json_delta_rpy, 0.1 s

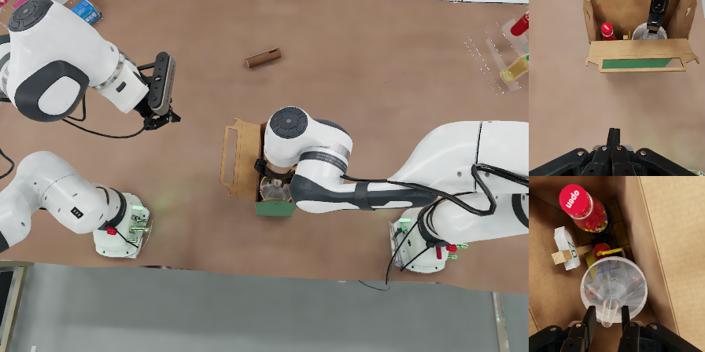R 84 -12 234, -7 1 -100, -27 -96 1, 32. L 184 255 413, 0 -34 -94, -100 1 0, 0. Camera -145 23 1114, 26 0 -96, 5 -100 1

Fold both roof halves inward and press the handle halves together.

{"right": {"position": {"x": 0.1, "y": 0.3, "z": 0.0}, "grip": 0.36}}
